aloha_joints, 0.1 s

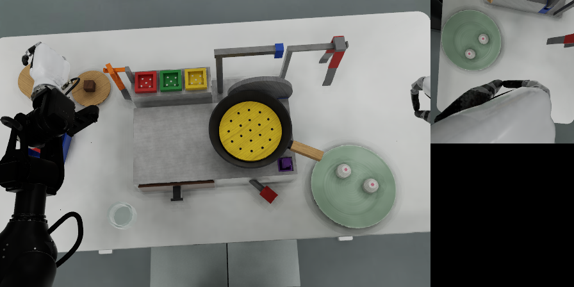R joints 83 -82 5 105 -83 28 -1, 394 -345 216, 6 19 -98, 98 16 9, 0, tips -1 134 189, -1 159 210, -15 120 159, -37 126 154, -58 132 150. L joints -42 10 -82 -48 -142 -18 -19, 589 394 58, 26 60 -75, 91 -41 -1, 91, tips 3 78 195, 3 196 205, 18 115 159, 40 119 155, 62 123 151. Camera 150 -4 866, 30 1 -95, -5 -100 -3
[-0.731, 0.167, -1.431, -0.842, -2.475, -0.322, -0.324, 0.91, 0.003, 0.078, 0.195, 0.003, 0.196, 0.205, 0.018, 0.115, 0.159, 0.040, 0.119, 0.155, 0.062, 0.123, 0.151, 1.452, -1.433, 0.079, 1.825, -1.447, 0.488, -0.012, 0.00, -0.001, 0.134, 0.189, -0.001, 0.159, 0.210, -0.015, 0.120, 0.159, -0.037, 0.126, 0.154, -0.058, 0.132, 0.150]

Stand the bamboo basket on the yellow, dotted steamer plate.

[-0.666, 0.207, -1.505, -0.889, -2.447, -0.143, -0.440, 0.95, 0.003, 0.078, 0.195, 0.003, 0.196, 0.205, 0.018, 0.115, 0.159, 0.040, 0.119, 0.155, 0.062, 0.123, 0.151, 1.452, -1.433, 0.079, 1.825, -1.447, 0.488, -0.012, 0.00, -0.001, 0.134, 0.189, -0.001, 0.158, 0.210, -0.015, 0.120, 0.159, -0.037, 0.126, 0.154, -0.058, 0.132, 0.150]
